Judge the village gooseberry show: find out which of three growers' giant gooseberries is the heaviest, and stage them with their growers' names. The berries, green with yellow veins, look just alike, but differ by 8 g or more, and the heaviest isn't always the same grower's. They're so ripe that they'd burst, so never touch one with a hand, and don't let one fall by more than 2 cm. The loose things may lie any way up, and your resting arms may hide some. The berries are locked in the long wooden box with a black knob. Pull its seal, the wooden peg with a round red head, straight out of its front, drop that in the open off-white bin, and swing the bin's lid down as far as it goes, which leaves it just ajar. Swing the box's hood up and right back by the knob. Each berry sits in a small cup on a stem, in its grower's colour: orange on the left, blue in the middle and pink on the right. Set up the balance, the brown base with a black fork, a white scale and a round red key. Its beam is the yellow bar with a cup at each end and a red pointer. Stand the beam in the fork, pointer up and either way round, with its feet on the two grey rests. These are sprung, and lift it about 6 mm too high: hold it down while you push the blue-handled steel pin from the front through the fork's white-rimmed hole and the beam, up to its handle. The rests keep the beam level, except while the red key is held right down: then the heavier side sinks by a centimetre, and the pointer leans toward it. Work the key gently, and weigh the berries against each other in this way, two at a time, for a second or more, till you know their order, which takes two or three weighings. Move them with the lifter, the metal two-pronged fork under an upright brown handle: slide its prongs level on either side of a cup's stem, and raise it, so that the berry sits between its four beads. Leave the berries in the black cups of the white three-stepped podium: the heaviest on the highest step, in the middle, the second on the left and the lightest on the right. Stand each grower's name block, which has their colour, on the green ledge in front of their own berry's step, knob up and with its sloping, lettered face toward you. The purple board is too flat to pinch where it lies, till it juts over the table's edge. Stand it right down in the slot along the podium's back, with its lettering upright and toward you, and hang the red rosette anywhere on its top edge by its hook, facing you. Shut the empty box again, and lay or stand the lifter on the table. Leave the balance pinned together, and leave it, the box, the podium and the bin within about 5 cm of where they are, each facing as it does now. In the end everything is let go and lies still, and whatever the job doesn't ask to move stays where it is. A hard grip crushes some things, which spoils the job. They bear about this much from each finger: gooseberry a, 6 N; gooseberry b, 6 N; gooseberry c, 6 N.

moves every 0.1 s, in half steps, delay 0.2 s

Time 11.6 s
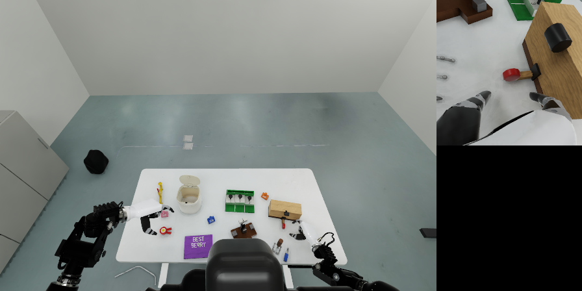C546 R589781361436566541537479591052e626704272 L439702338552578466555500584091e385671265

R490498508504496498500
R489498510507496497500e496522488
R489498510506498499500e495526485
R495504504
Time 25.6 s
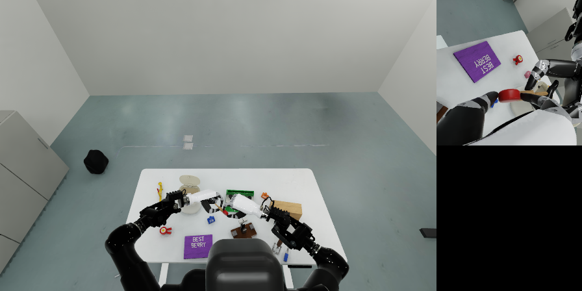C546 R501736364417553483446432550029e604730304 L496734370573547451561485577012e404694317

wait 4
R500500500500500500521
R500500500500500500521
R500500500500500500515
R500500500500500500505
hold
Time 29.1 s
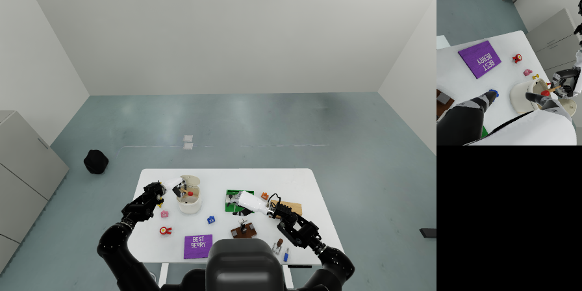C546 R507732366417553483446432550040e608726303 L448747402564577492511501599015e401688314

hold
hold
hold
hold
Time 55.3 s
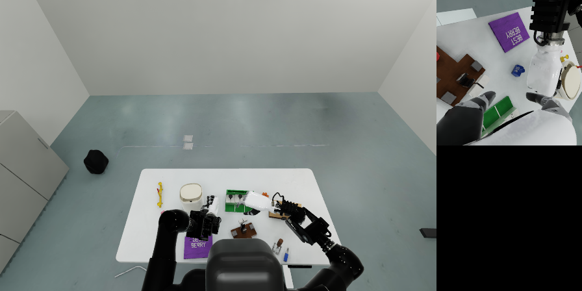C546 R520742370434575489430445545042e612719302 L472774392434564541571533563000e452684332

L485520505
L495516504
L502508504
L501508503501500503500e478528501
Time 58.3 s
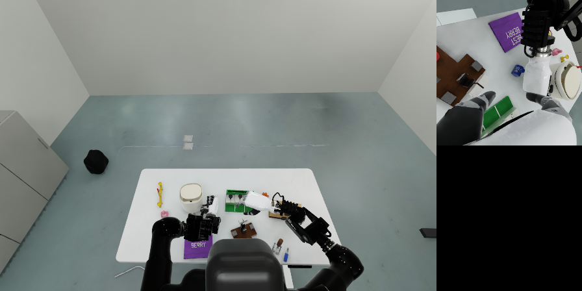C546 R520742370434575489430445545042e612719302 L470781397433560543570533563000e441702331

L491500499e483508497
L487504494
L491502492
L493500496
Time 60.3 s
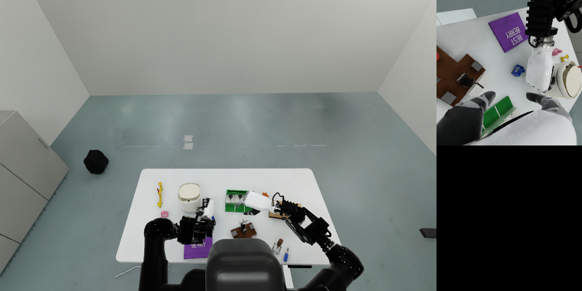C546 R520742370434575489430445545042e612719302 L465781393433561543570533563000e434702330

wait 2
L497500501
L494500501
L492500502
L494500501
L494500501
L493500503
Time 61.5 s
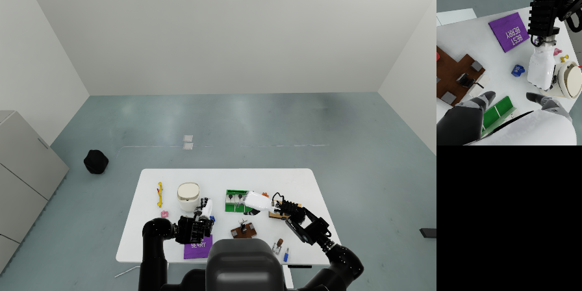C546 R520742370434575489430445545042e612719302 L462781394433560543570533563000e432701330

L496500502
L497500501
hold
hold
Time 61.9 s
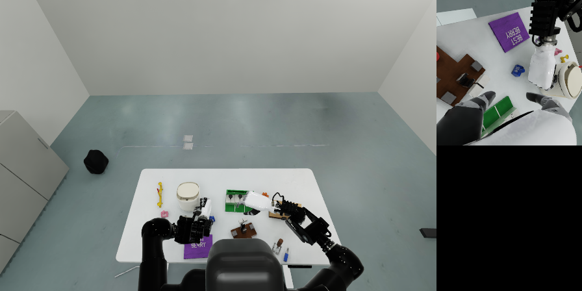C546 R520742370434575489430445545042e612719302 L461781394433561543570533563000e432701330

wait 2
L503496499
L505494496
L509488489
L511482486
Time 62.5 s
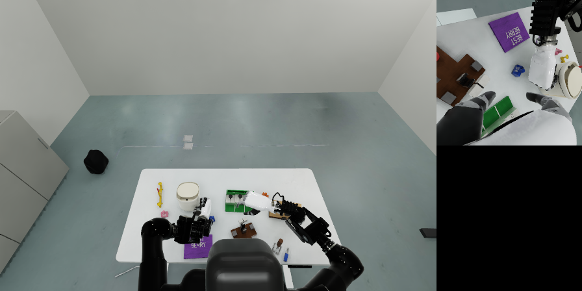C546 R520742370434575489430445545042e612719302 L461781393433561543570533563000e431700330

L508476486
L505474489
L505472489
L504478493
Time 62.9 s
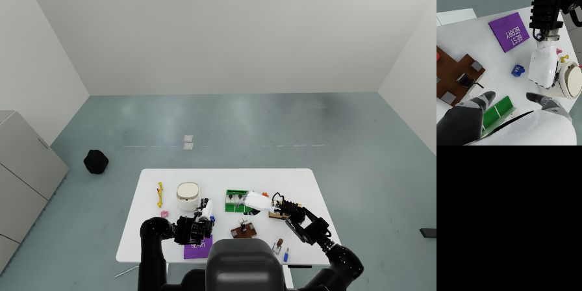C546 R520742370434575489430445545042e612719302 L463777391433561543570533563000e431699330

L502478497502500501514
L500472496502500501511
L500468496501500498507
L499468497
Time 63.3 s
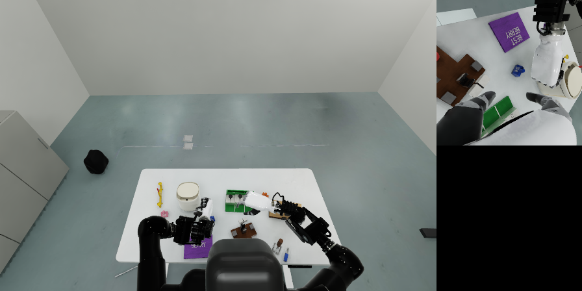C546 R520742370434575489430445545042e612719302 L464772389433560543570533563007e429695330

L497468498
L498482499
L500482500500500500522
L499476497499500502522
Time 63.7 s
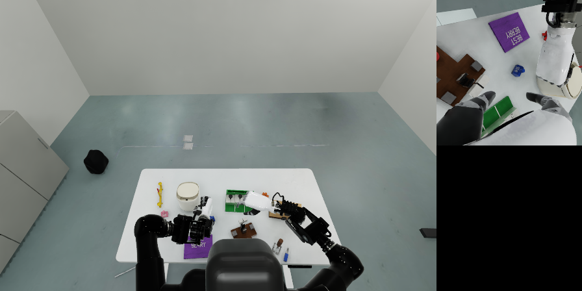C546 R520742370434575489430445545042e612719302 L464767388433560544571532563007e427691330

L500468500500500500512
L500468500
L500468500
L500468500
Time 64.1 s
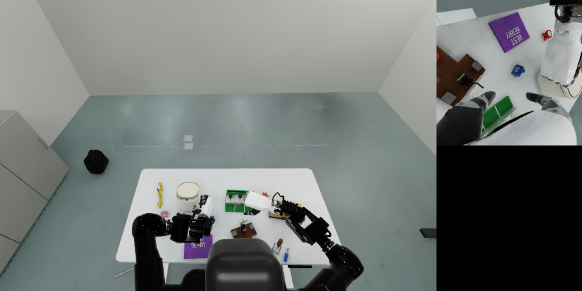C546 R520742370434575489430445545042e612719302 L464762388433560543571533563026e426688329

L500478500
L500478500500500500515
L498476499500500500515
L499468502502500501508
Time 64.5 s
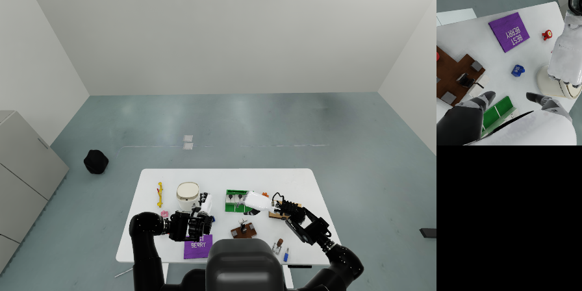C546 R520742370434575489430445545042e612719302 L464757388433561543571533562033e425684329

L500470500
L502470501
L500472500
L500472500
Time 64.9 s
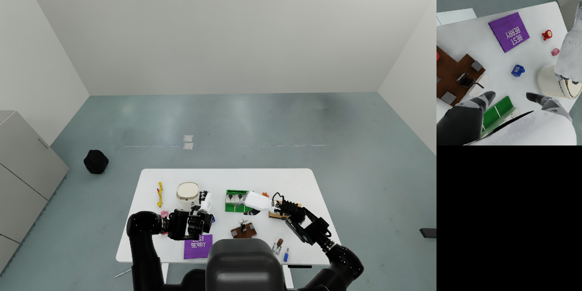C546 R520742370434575489430445545042e612719302 L464751388433560544571533562038e424680328

L500482500
L500492500e504486498
hold
L504496500
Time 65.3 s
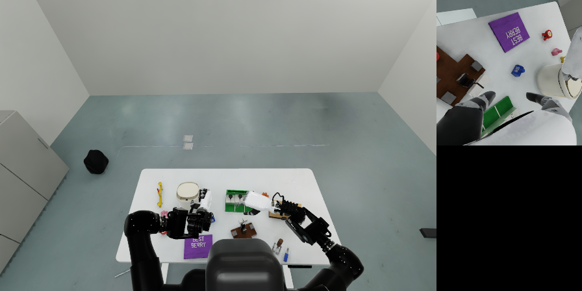C546 R520742370434575489430445545042e612719302 L463748388433560543570534563038e424677327

hold
hold
hold
L476494513500488493500e489500495
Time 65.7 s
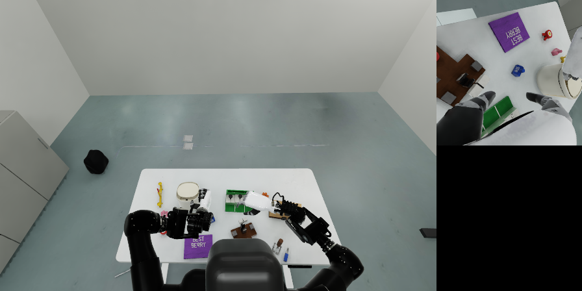C546 R520742370434575489430445545042e612719302 L463747388433560544570533563038e423676326

L411476542497456477500e461498483
L329452564497420458500e428496465
L272438562502400443500e409496449
L258436539506398436500e407496438
L285442514508414441500e423496439
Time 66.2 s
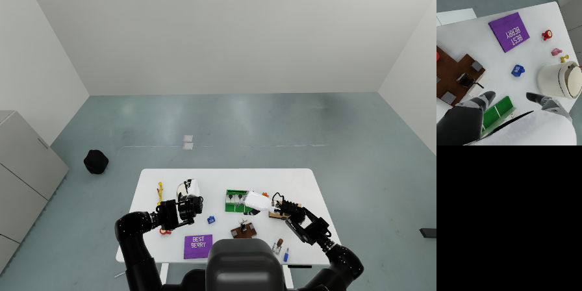C546 R520742370434575489430445545042e612719302 L437739398441580512541518589038e414676321

L353460499508444460500e450498455
L432484496505476484500e478500479
L483500497
hold
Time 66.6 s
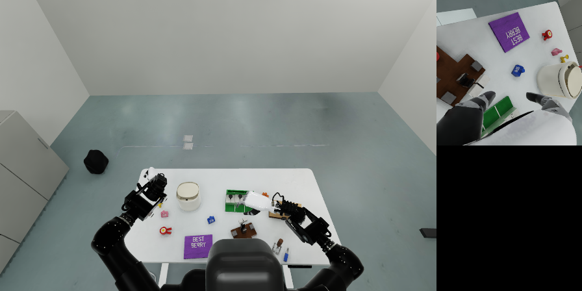C546 R520742370434575489430445545042e612719302 L407730401465594496504506600038e402675313

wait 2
L498526503e501510506
L499586513e509536520
L497658512e520570533
L499702497e524594534
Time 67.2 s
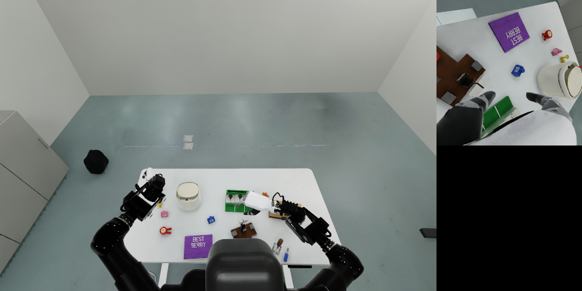C546 R520742370434575489430445545042e612719302 L406736403466594497504504600038e403680314

L504696479494500501500e523594524
L505640473e518568513
L506564483e507532504
L502514497
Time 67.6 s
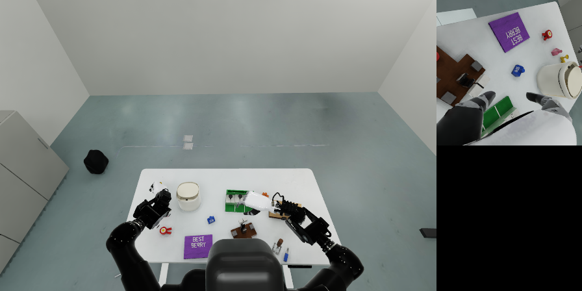C546 R520742370434575489430445545042e612719302 L406768402466594497504505600038e406692319

hold
hold
hold
hold
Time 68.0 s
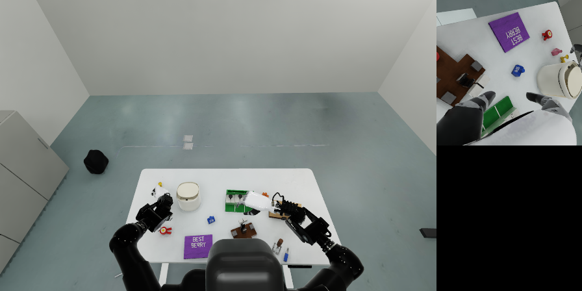C546 R520742370434575489430445545043e612719302 L407773400466594496504506600038e407696319

L496510500
L491518499
L492526498
L492526498
L493524496
L497516498
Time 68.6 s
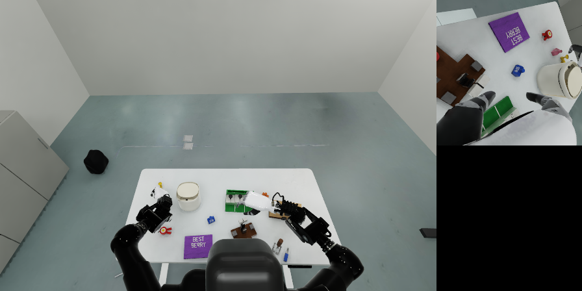C546 R520742370434575489430445545043e612719302 L405777400465594496504506600038e407698319

L498512499
L498512499
L498508499498500499460
L501504498498500499460
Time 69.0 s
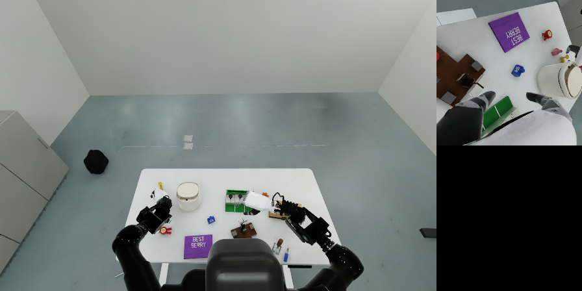C546 R520742370434575489430445545043e612719302 L404779400465594496504506600038e408699319

L500500500500500500481
L501500498500502500481
L503500499500502500481
L500492500
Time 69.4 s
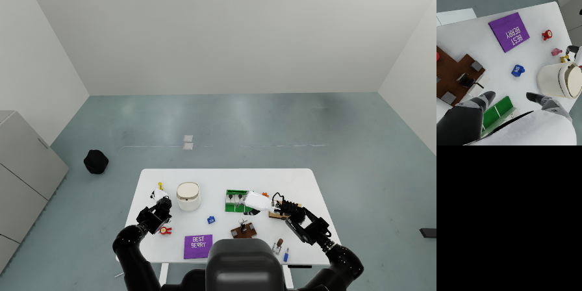C546 R520742370434575489430445545043e612719302 L404780400465594496504506600023e408699319

L500484500
L499474502
L499468502
L501466503
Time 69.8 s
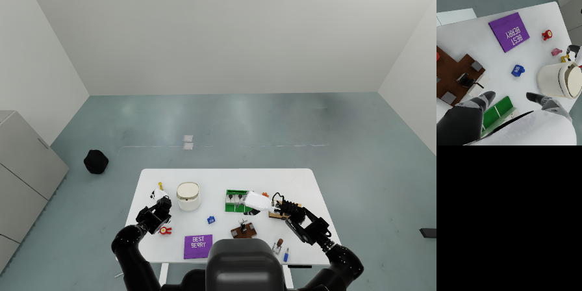C546 R520742370434575489430445545043e612719302 L404778400465594495504507600023e407698319

L498476503
L498480503
L499480502
L501484503
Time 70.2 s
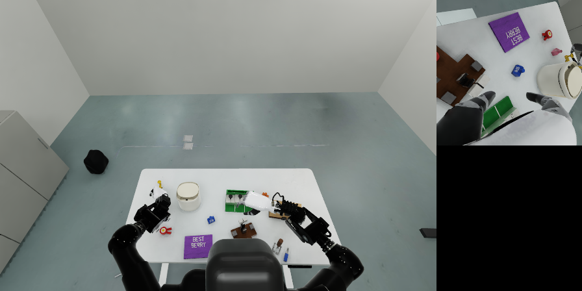C546 R520742370434575489430445545043e612719302 L404773400465594495504507600023e406695318

L501492503
hold
hold
hold
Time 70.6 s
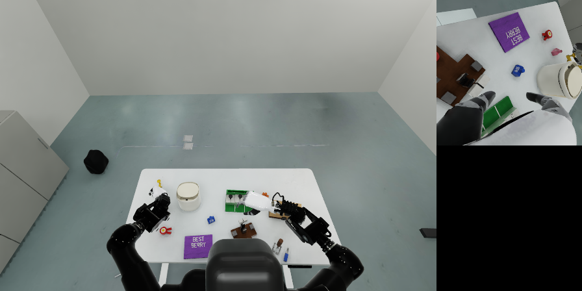C546 R520742370434575489430445545043e612719303 L404771400465594496504506600023e405694318

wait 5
R499476525510506504500e497502505
R499428567524518510500e490502513
R499412574527520514500e489504514
R499450537514510508500e493502507
R499488509
hold
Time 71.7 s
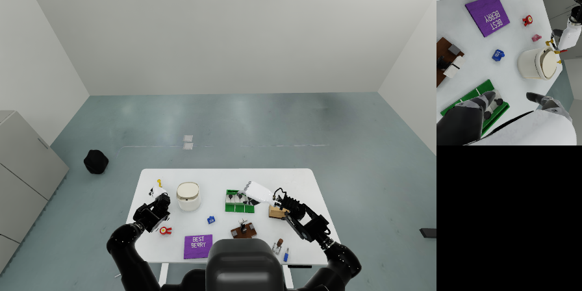C546 R520729381429571506438435544043e611720304 L404771400465594496504506600023e405694318

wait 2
L509482505503502499490e497494498
L535438519508512498490e490478494
L562382533517522499490e482460484
L577336535525528501490e476448478
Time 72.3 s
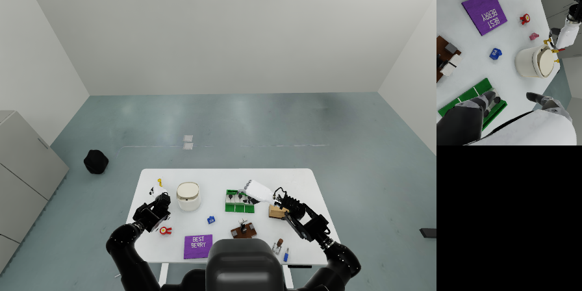C546 R520729381429570506438434544043e611720304 L407766401466594499508504600023e404692317

L573318526529530506490e476448474
L559334515529526506490e479456473
L536390503520516505490e485472482
L510456499508504502490e495488492
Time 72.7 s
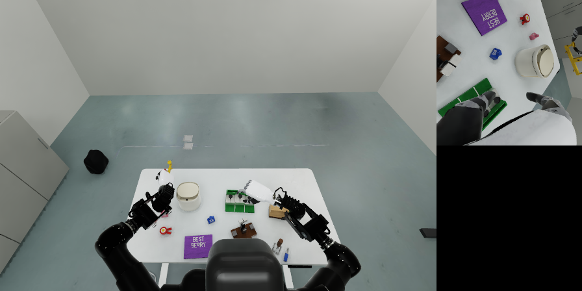C546 R520729381429570506438434544043e611720304 L423731407466591525528485595023e400684313

L501494498
hold
hold
hold
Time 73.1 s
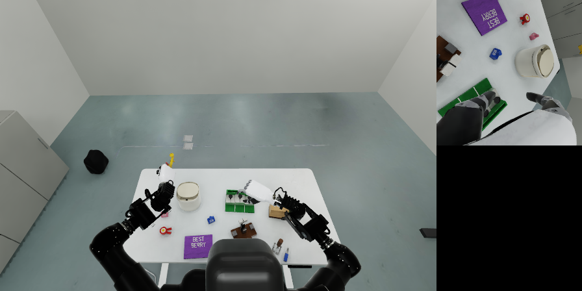C546 R520729381429570506438434544043e611720304 L425726407466590529530482594023e399681312

hold
L548516494496516502490e506504509
L666550466486552508490e528516531
L796590407473594509490e554532554
L710566422481566505490e540524538
L717566372480574506490e550530540
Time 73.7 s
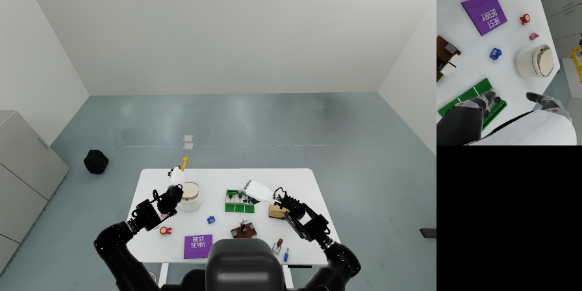C546 R520729381429570506438434544043e611720304 L456734399472591532562492578023e404684316

L760568303479602511490e570540547
L686552342483574504490e552530534
L621530363489556503490e542526523
L595520380493548503490e538522519
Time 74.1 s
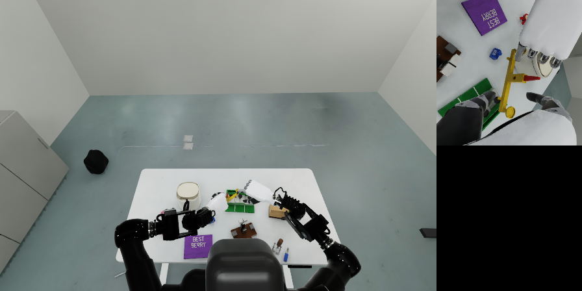C546 R520729381429570506438434544043e611720304 L497746369485594532593503536023e414690324

L559514419493530500490e524514510
L510504483497506501490
hold
hold
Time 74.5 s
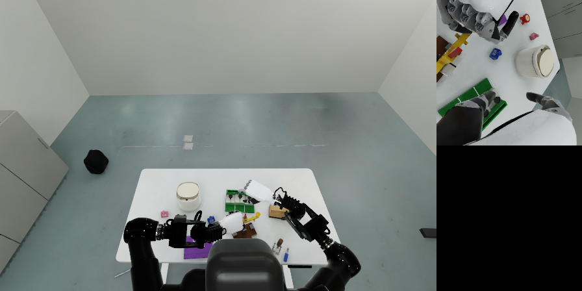C546 R520729381429570506438434544043e611720304 L509748354490594532599505515023e419693327

hold
L500510500
L500516500
L500518500
L500516500e505490503
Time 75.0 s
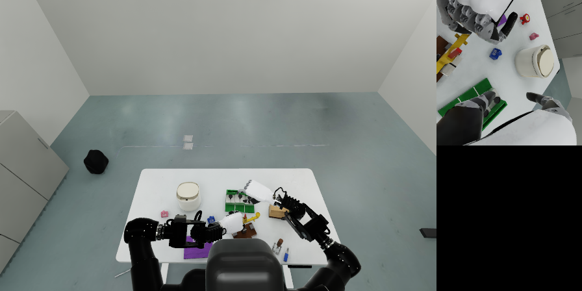C546 R520729381429570506438434544043e611720304 L509749354490594531599505515023e420693327

L500516500e507484504
L504504505
L503504502
L502506501
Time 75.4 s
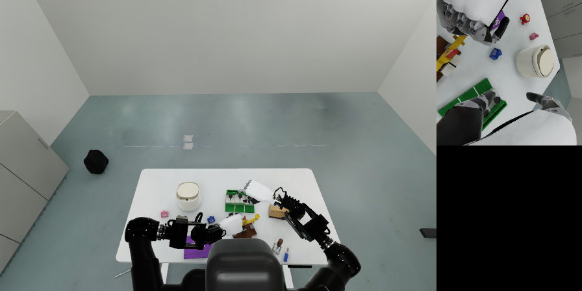C546 R520729381429570506438434544043e611720304 L509753354490595531599506515023e420692327

L502508501
L502510501e507488504
L500510500e507484504
L504500505
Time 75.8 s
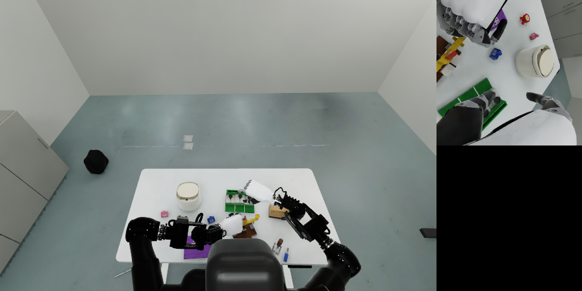C546 R520729381429570506438434544043e611720304 L509755354490595531599506515023e421692327

L502504504
L502506501
L500508500
L500508500
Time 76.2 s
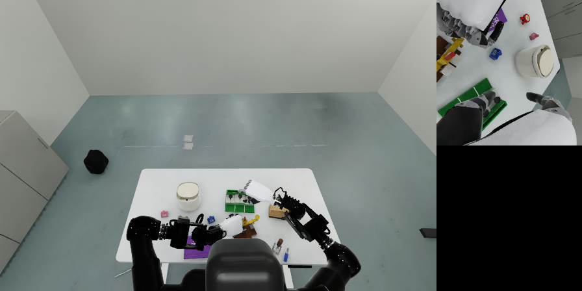C546 R520729381429570506438434544043e611720304 L509756354490595531599505515023e422691328

L500508500e508490502
L502508501e508488502
L504500505
hold
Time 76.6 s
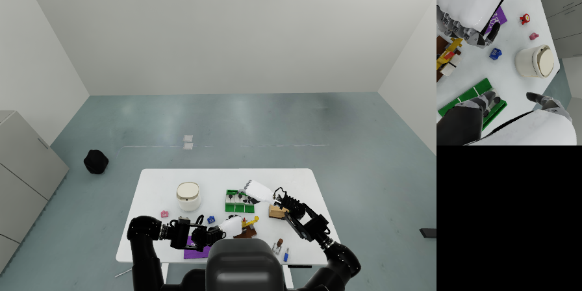C546 R520729381429570506438434544043e611720304 L509758354490595531599505515023e422691328

hold
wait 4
L500504500
L501506498
L501512498
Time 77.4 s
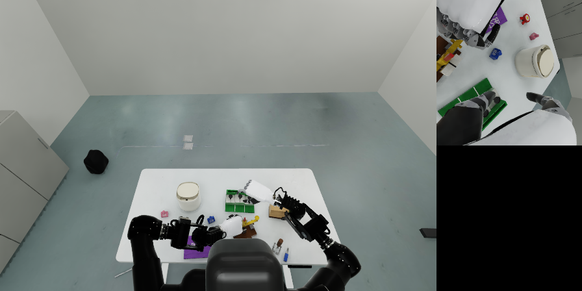C546 R520729381429570506438434544043e611720304 L509759354490594531599505515023e423690328

L501518498
L499520497
L499520497e508498502
L501516498e510492504
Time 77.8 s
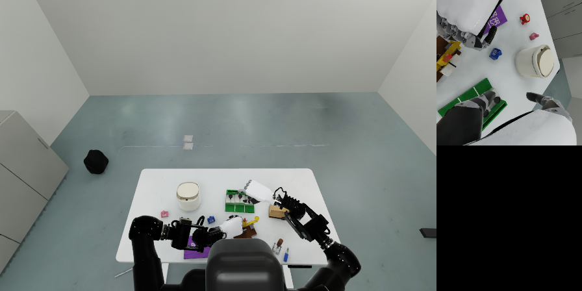C546 R520729381429570506438434544043e611720304 L509761354490594532599505515023e423691328

L503508502
L502510501
L500512500
L501510498
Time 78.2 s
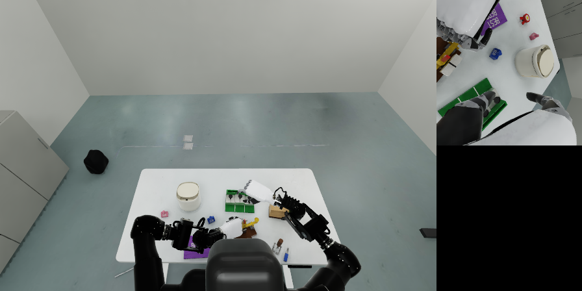C546 R520729381429570506438434544043e611720304 L509765354490594531599505515023e425692329

L501510498
L500510500e508492502
L498510499e510490504
L503502502
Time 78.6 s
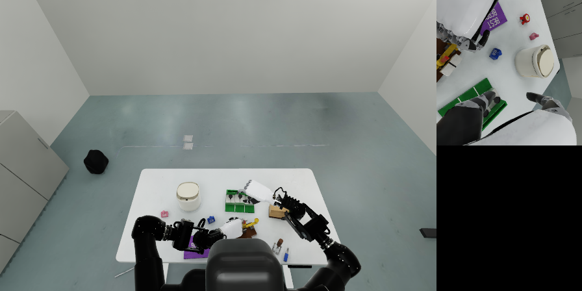C546 R520729381429570506438434544043e611720304 L509767354490595531599505515023e425693329

L502506501
L500508500
L500508500
L501508498
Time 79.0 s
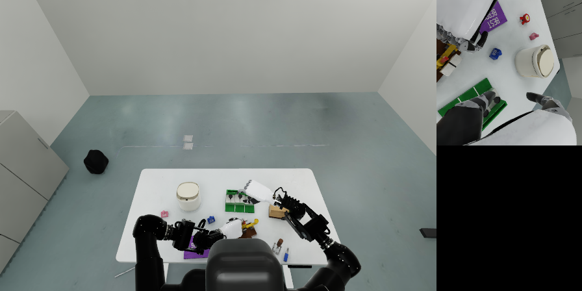C546 R520729381429570506438434544043e611720304 L509768354490594531599505515023e427692330

L501510498
L499510497e508494502
L498508499e508492502
L503502502
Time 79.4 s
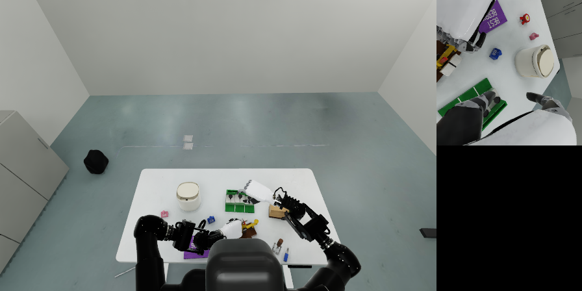C546 R520729381429570506438434544043e611720304 L509771353490595531599506515023e427693330

L502506501
L500504500500500500517
L498502499500500500517
L498502499500500500512
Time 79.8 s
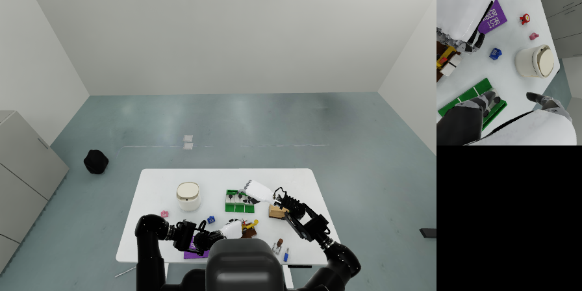C546 R520729381429570506438434544043e611720304 L509771354490594532599505515023e428692330

hold
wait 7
L501492498
L502484497
L502474497
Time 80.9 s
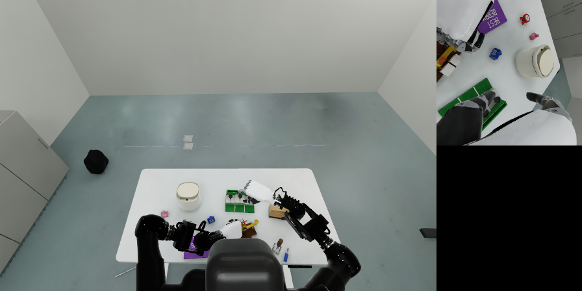C546 R520729381429570506438434544043e611720304 L509771353490594531599505515031e428692330

L503472495
L503470495
L501478498
L501482498
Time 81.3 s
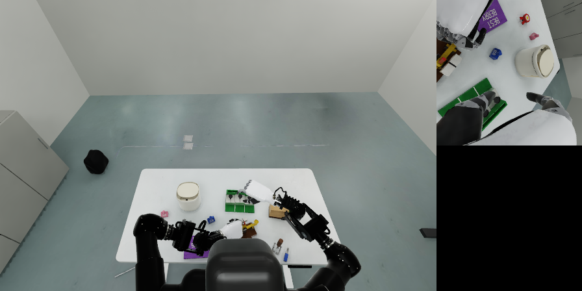C546 R520729381429570506438434544043e611720304 L510767352491595531599505515031e428690330

L502482497
L501486498
L499494502
hold
